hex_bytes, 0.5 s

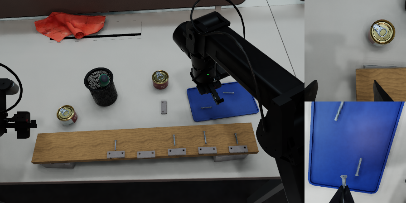R 115 618 415, 17 98 6, 30 1 -95, 3. L -375 550 290, 1 86 50, 100 1 -3, 57. Camera 691, -6 85 53, 100 7 0

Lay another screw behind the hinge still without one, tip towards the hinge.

54C9196DF8AC8023ADFFF800800800800800800572
